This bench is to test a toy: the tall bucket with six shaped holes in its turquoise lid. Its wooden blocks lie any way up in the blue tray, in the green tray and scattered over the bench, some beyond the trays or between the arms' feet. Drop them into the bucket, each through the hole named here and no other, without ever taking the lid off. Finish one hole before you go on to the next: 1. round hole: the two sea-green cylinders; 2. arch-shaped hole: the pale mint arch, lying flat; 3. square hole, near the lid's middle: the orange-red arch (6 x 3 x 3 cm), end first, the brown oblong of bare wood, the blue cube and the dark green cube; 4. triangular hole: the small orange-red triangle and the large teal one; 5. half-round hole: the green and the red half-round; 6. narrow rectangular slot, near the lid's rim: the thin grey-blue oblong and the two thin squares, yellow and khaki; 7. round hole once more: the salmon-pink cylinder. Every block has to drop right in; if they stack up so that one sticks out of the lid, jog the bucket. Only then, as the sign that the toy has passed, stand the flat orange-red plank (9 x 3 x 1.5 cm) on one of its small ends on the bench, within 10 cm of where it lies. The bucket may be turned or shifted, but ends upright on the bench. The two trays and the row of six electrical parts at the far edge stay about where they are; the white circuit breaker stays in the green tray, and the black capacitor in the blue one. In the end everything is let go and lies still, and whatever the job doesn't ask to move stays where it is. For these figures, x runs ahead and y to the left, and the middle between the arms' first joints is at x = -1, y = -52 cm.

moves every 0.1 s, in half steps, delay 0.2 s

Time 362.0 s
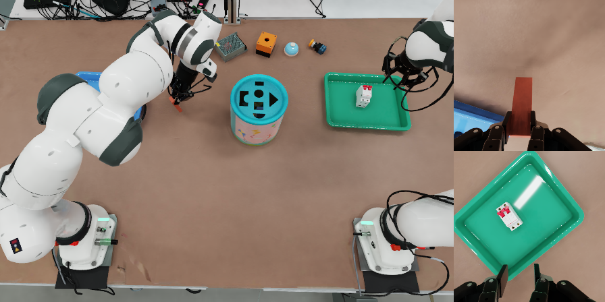C569 R634696388500600500572500430039e638586276 L443730394453582467555499416028e426626319

L505528505491498519490
L506528503492498515490
L504530501493500509490
L504530499493500505490
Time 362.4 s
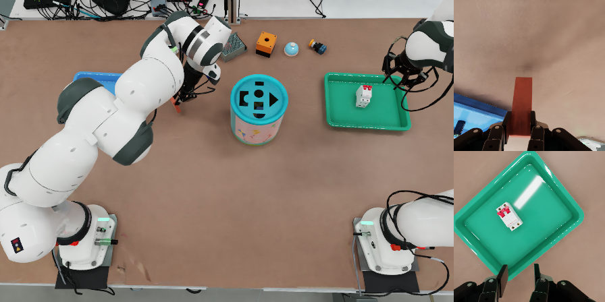C569 R634696388500600500572500430039e638586276 L443732395444575465556504417028e429635323

L503526496492500503490
L503522494492500501490
L503520494492500501490
L503520494492500499490
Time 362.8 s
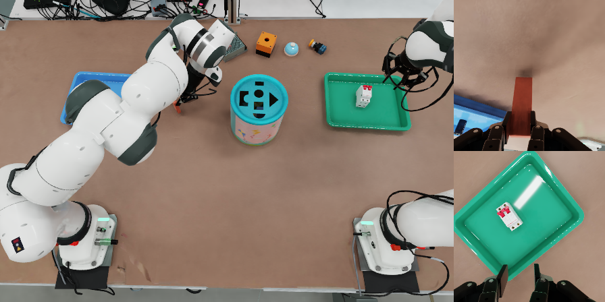C569 R634696388500600500572500430039e638586276 L443735396442574465556505417028e430639324

L503518492492500499490
L503518492492500499490
L505518493492500499490
L505518493492500499490
L505518493492500499490
L503516494494500501490
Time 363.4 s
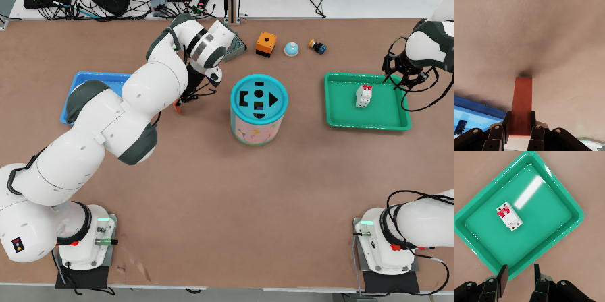C569 R634696388500600500572500430039e638586276 L443735396442574465556505417028e430640325

L503512496
L502506498
L502504498
L502504498
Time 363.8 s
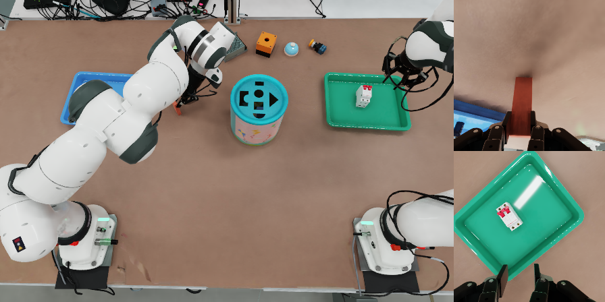C569 R634696388500600500572500430039e638586276 L443737395442572463556503418028e430642326

L502504498
L502504498
L502504498
L502504498
L502504498
L502504498
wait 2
L502504498500500498518
L502504498500500498518
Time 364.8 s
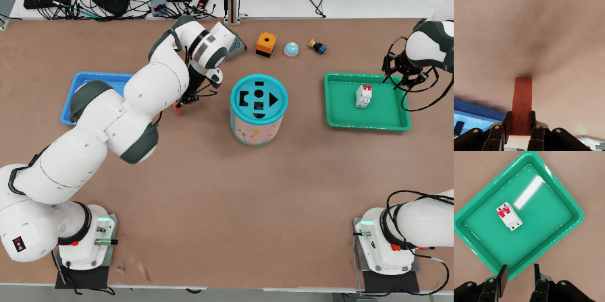C569 R634696388500600500572500430039e638586276 L443737395441572463556503417028e430643326

L502504498500500498518
L500500498500498498510
L496494499
L494490501
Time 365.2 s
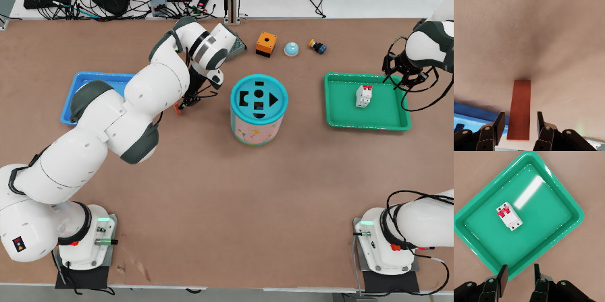C569 R634696388500600500572500430039e638586276 L444738395442572463556503417046e430643326

L496488501
L496490501
L498490500
L499492496
